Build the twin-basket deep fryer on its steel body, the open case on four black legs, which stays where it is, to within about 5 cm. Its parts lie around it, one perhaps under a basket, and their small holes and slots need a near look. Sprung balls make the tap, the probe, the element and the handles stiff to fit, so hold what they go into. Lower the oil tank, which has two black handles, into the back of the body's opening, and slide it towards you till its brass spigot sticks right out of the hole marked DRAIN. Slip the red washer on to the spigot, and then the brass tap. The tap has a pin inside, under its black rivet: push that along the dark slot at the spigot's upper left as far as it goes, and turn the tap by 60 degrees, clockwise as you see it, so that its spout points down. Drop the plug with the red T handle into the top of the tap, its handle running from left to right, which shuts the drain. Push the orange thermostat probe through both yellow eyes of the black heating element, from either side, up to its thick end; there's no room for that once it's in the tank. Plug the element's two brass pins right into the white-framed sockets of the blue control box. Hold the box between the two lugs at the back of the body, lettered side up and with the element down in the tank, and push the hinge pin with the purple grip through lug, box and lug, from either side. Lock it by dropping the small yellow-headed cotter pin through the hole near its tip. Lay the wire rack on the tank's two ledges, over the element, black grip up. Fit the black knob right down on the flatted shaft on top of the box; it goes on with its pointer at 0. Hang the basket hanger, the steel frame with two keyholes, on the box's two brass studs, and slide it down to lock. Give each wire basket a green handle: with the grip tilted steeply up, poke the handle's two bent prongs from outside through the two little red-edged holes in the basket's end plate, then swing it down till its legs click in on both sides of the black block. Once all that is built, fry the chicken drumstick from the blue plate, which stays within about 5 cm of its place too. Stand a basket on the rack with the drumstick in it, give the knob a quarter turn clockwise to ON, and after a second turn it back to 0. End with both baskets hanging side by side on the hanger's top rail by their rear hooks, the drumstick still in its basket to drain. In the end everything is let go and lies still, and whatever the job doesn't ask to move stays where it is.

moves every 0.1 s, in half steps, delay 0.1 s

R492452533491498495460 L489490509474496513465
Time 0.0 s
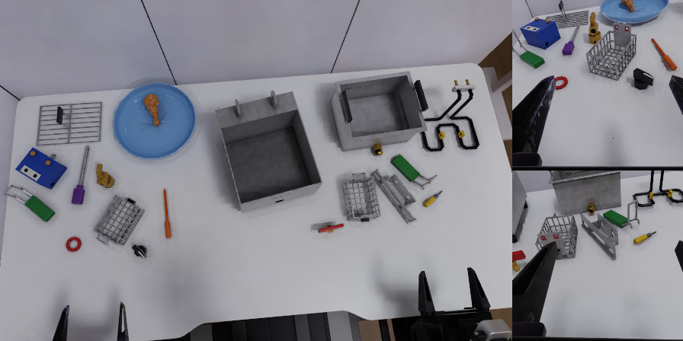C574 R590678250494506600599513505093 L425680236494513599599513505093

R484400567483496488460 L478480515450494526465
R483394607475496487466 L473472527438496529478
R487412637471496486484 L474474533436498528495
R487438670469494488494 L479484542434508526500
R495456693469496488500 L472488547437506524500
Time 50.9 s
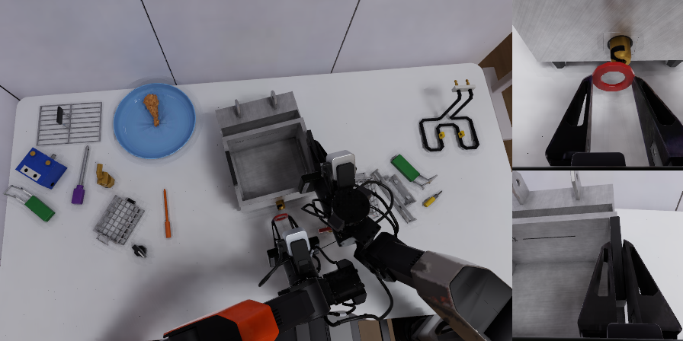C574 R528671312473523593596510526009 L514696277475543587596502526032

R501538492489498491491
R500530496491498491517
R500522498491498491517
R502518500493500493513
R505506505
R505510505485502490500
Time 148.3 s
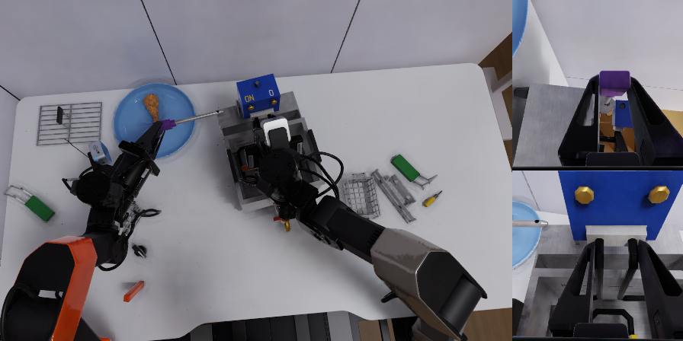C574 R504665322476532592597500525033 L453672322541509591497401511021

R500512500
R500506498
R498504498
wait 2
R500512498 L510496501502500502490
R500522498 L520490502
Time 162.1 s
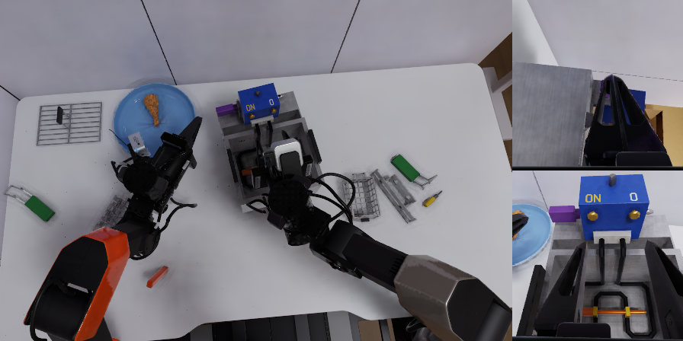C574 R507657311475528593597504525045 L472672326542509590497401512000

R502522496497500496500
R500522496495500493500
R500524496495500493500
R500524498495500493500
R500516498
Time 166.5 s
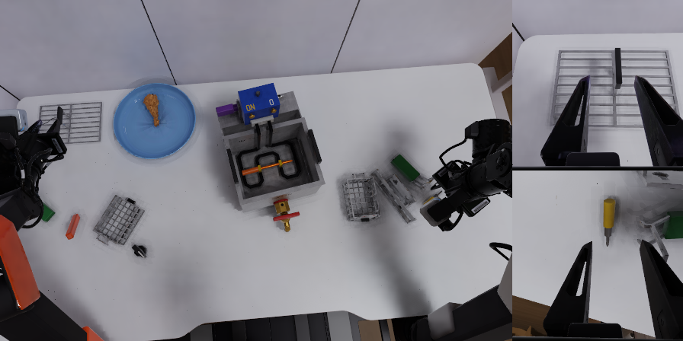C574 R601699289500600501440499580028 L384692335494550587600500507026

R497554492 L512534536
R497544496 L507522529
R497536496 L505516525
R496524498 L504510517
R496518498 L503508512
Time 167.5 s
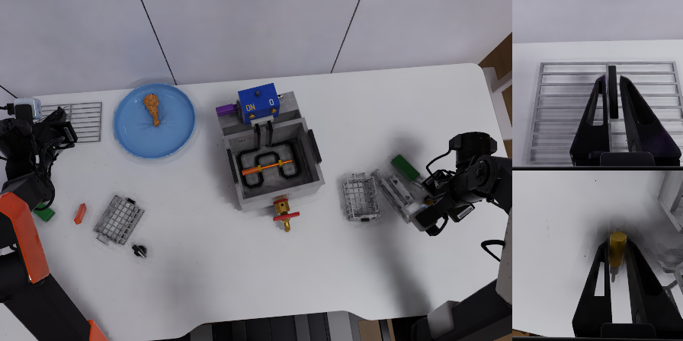C574 R602709288501600500440500580010 L385698342495551586600500506005

R496502500500500502490 L502500498500502500495
R498502502500502502490 L502502498500500500495
R498502502500500502490 L500500500500500500495
hold
hold
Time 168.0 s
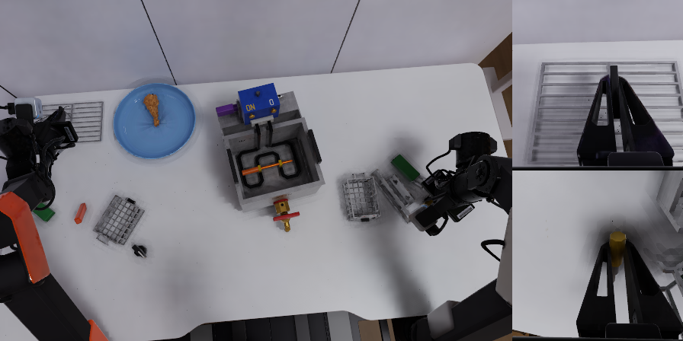C574 R601709288500600500440500580010 L386698342495550586600500506006

R500482500 L500480498
R502462500 L502460498
R504448502 L498446500
R504446502 L494438503
R504464502 L494456503
R504482502 L494478501
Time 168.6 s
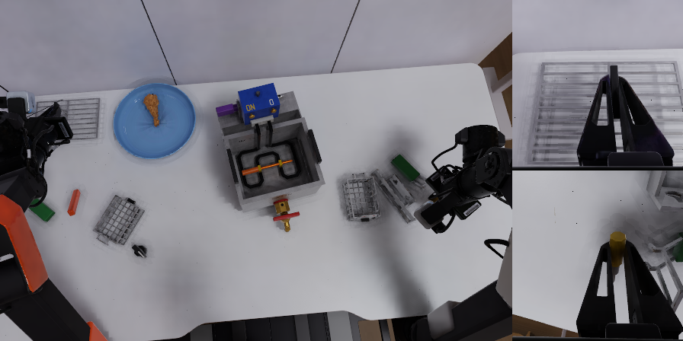C574 R601702288499600499440500580010 L386690342496551586600499506006

R502492498 L494494499
R502492498 L494496499
R502494498 L496496500
R502494498 L496496500
R502496498 L496496500
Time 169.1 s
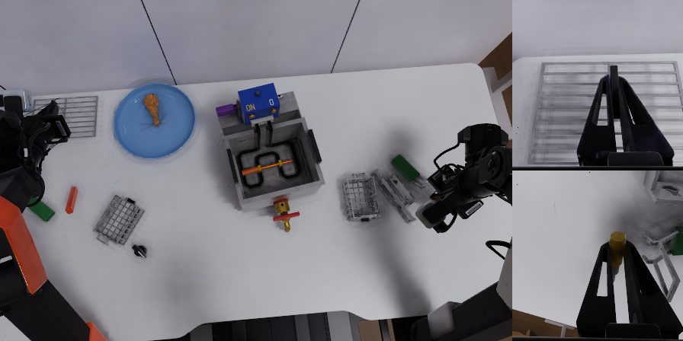C574 R601701288499600499440500580010 L386690342495551586600499506006

R502496498 L498496500
hold
hold
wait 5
R493482439
R487464379
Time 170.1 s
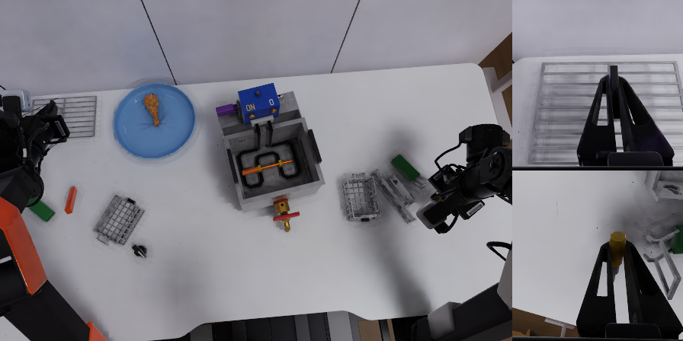C574 R601700285499600499440501580010 L385689342495551586600499506006

R467458357509510505490
R453462371521520511490
R438468460531534526490
R428470546540546537490
R425466606537544545490
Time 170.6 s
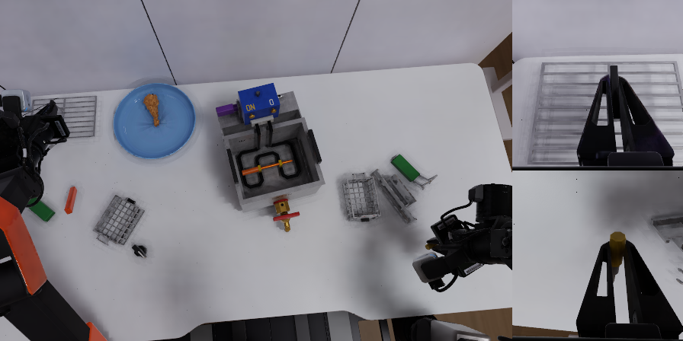C574 R589692268484597518465477591010 L385689342495551586600499506006

R419462617528538552490
R413452620519534559490
R406448613515530562490
R401440601506522567490
R395432588499512570490
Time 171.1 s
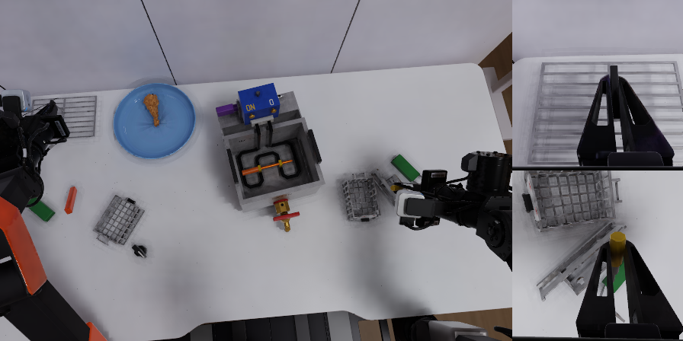C574 R567678296446572543515458589011 L385689342495551586600499506006

R395426572490504569490
R392426557485496571490
R390424543476486568490
R392426529470476561490
R389438555472474549490
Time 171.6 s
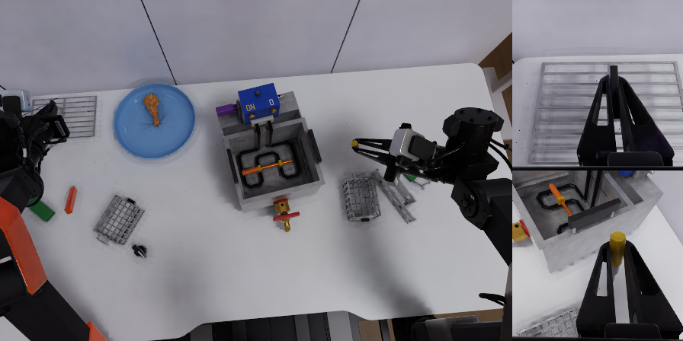C574 R541656308411533532530491595011 L385689342495551586600499506006

R383456580475474539490
R390498611483482520490
R397538631491490505490
R416556613492496501490
R431566584492498499490
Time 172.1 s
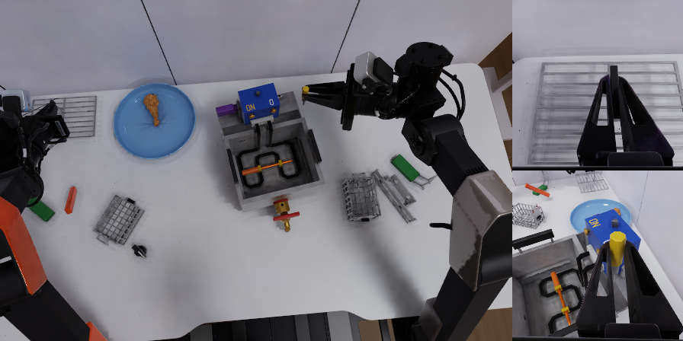C574 R517648332403517518519503598011 L385689342495551586600499506006

R454556551492498499490
R468538530494498499490
R484522514
R493512505
R496508500
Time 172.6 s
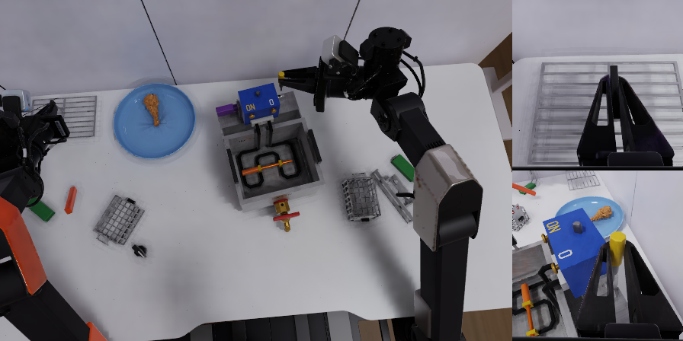C574 R511656339403519517519507598011 L385689342495551586600499506006

R496504500
R496504500
R496504500
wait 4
R504510499
R506520499498500498490
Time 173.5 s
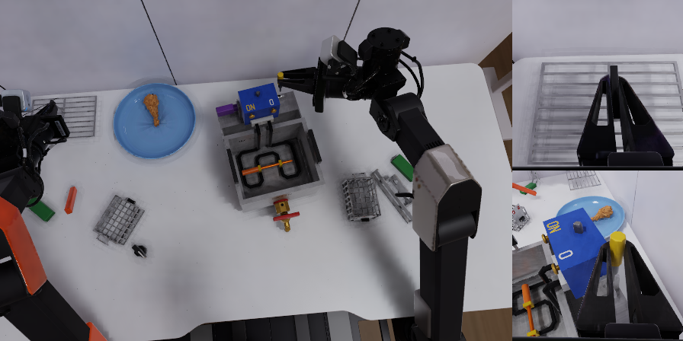C574 R511656339403518517518507598011 L385689342495551586600499506006

R506516499
R502506500
hold
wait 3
R500502498
R497502496
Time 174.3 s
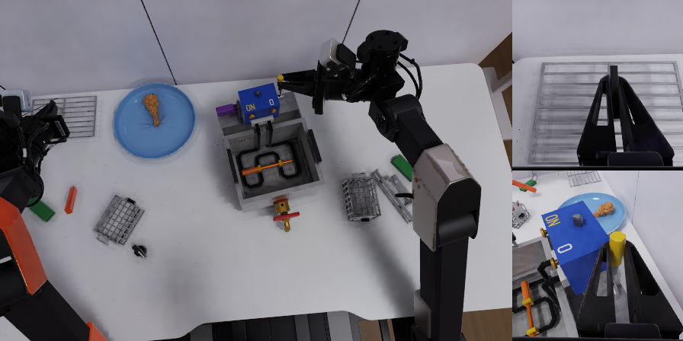C574 R511658339403520517518508598011 L385689342495551586600499506006

R496504498
R498506498
R498506498
R498508498
R498510498
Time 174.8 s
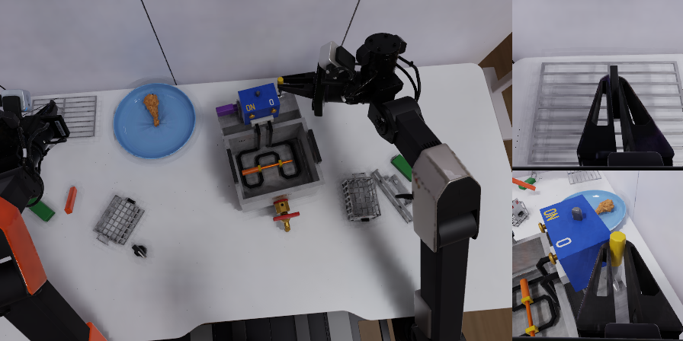C574 R511660338403520517519508598011 L385689342495551586600499506006

R498512498
R498508498
R498506500
R498506500
R498506500
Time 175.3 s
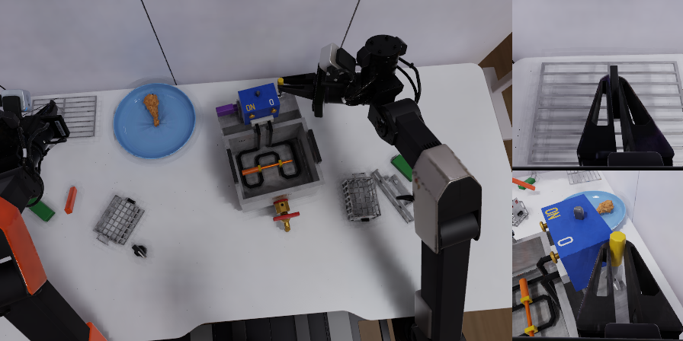C574 R511660338403519517519507598011 L385689342495551586600499506006

R498506500
R498506500
R498506500
R498506500
R498504500
R500504500
R500504500
hold
R502504500
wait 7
R501502504
R505500509
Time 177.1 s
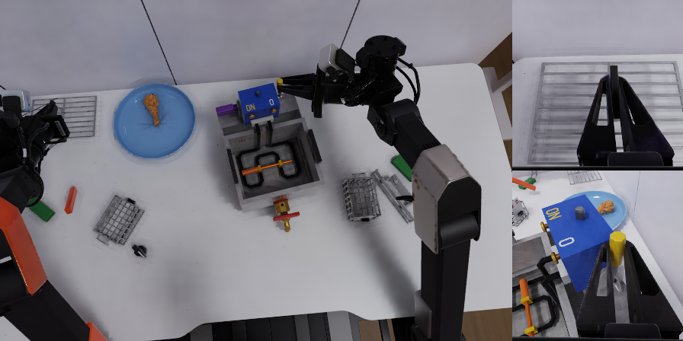C574 R511660338403519517518507598011 L385689342495551586600499506006

R503502506
R503502504
R503504504
R503506504
R503506504
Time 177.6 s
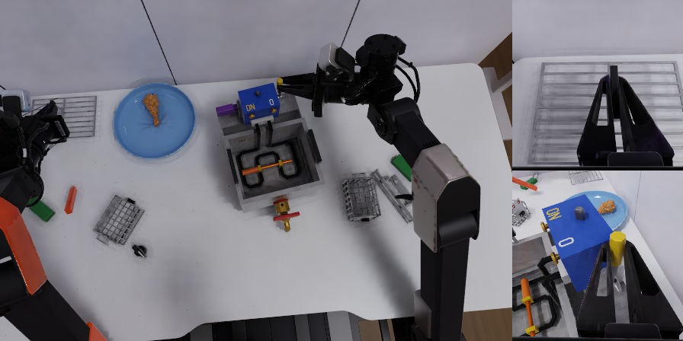C574 R511660338403519516518507598011 L385689342495551586600499506006

R503506504
R503506504
R503506504
R503506504
R503506504
R503506504
R503506504
R503502506
R503500506
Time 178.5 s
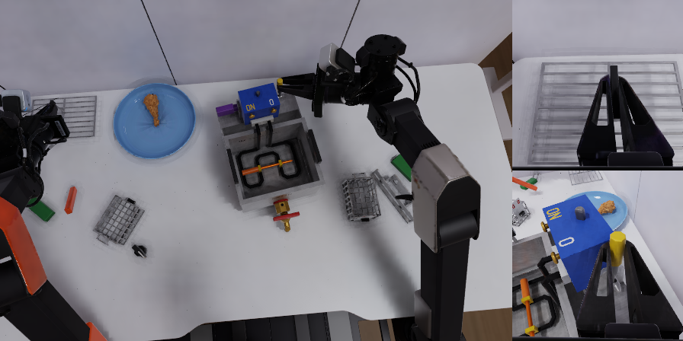C574 R511660338403519516518507598011 L385689342495551586600499506006

R503496506
R503490506
R503492506
R503492506
R503492506
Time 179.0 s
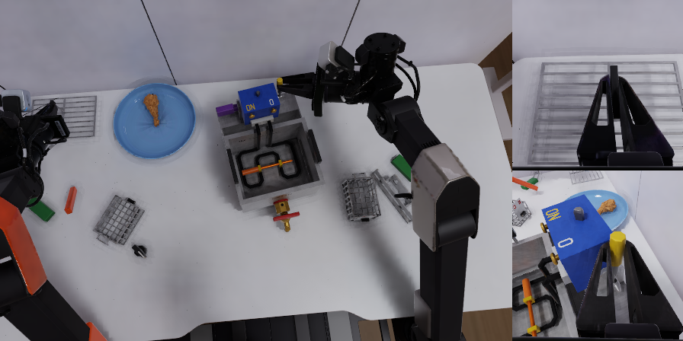C574 R511660338403520516518509598011 L385689342495551586600499506006

R503492506
R503492504
R503492504
R503492504
R504492502
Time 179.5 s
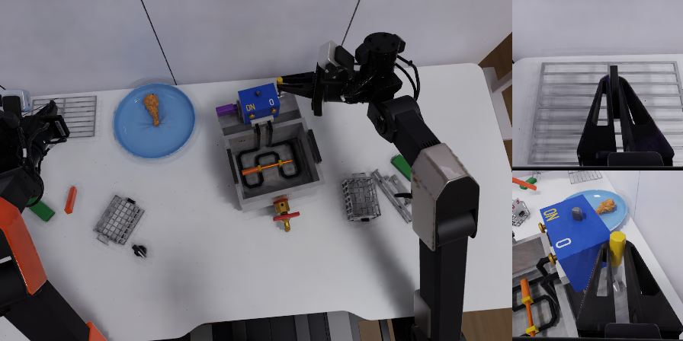C574 R511660339403520516518508598011 L385689342495551586600499506006

R504492502
R502494500
R502496500
R502494500
R496496498
R495496495
R495496495
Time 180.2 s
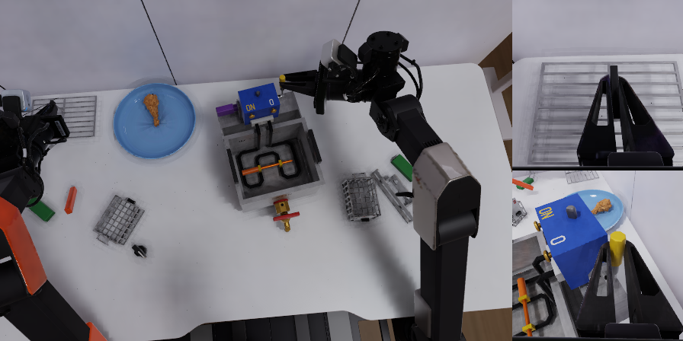C574 R512660340404520517519508598011 L385689342495551586600499506006

R497498496
R496498498
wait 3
R495492495500498502490
R493484493499498506490
R491490491
R495504495
R498504498
